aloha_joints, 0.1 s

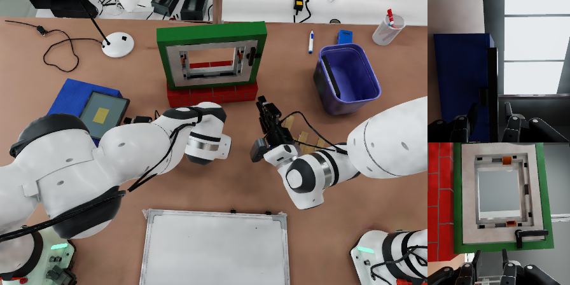R joints 51 20 3 -150 -146 97 85, 447 -149 185, 93 37 3, -2 -4 100, 31. L joints -71 55 14 -95 43 75 119, 399 289 113, 25 97 0, 0 0 100, 40. Camera 0 2 927, 38 0 -93, 1 -100 1
[-1.247, 0.965, 0.250, -1.653, 0.748, 1.304, 2.069, 0.45, 0.897, 0.346, 0.056, -2.615, -2.552, 1.694, 1.486, 0.35]

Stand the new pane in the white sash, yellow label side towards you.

[-1.248, 0.971, 0.248, -1.649, 0.749, 1.301, 2.067, 0.44, 0.895, 0.411, 0.051, -2.595, -2.578, 1.672, 1.482, 0.36]
